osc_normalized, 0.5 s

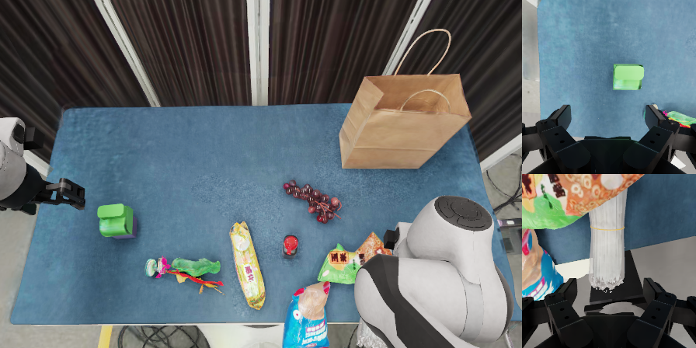R 226 -260 112, -34 3 -94, -18 -98 3, 75. L 390 386 240, 0 0 -100, 13 -99 0, 85. Camera 206 -22 857, 38 3 -92, 2 -100 -2

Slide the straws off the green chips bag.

[0.008, -0.001, -0.095, 0.000, -0.004, -0.001, -0.76, 0.000, 0.000, 0.000, 0.000, 0.000, 0.000, -0.99]
